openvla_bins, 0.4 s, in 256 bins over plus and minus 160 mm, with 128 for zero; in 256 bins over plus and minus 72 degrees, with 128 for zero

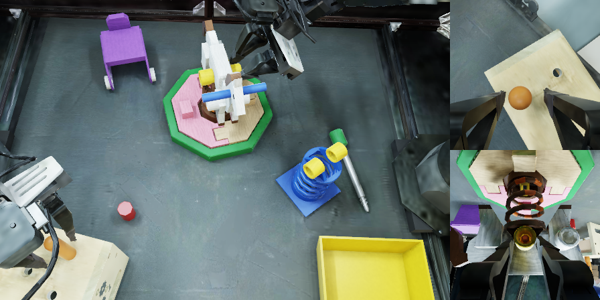R 22 -148 687, -73 44 52, 26 88 -39, 28. L -228 132 510, 31 71 64, -71 62 -34, 39. Camera 699, 5 -44 -90

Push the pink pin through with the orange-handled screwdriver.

128 128 128 128 128 128 0 132 125 122 126 130 127 171
